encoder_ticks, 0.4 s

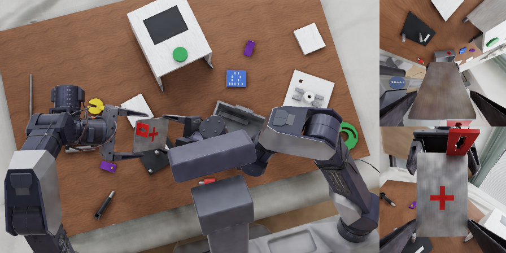R joints 55 116 -43 -60 -8 -43, 306 53 184, 52 71 -48, 85 -40 33, 78. L joints -15 102 -80 42 -56 -68, 312 109 252, -22 -85 -47, 86 -39 32, 90. Camera 136 39 1342, 15 -4 -99, -28 -96 0
2672,3363,1562,1363,1959,1560,78,1872,3207,1135,2529,1411,1270,90

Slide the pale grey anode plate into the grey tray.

2670,3363,1562,1359,1960,1560,38,1907,3212,1088,2622,1395,1332,90
